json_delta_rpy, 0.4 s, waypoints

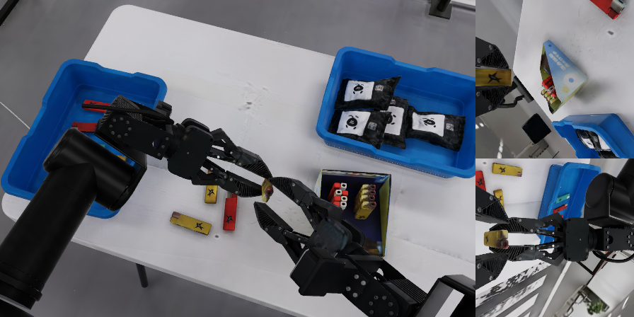R 390 116 205, 50 79 -35, 78 -24 57, 42. L 422 140 174, 7 -88 -47, 78 -25 57, 23. Camera 126 82 874, 42 14 -90, 31 -95 0

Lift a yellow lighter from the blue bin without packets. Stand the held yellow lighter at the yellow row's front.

{"right": {"position": {"x": 0.6, "y": -1.9, "z": -0.2}, "rotation": {"roll": 0.0, "pitch": 0.2, "yaw": -0.1}}, "left": {"position": {"x": 0.5, "y": 0.3, "z": 0.1}, "rotation": {"roll": 0.0, "pitch": 0.1, "yaw": 0.1}, "grip": 0.11}}
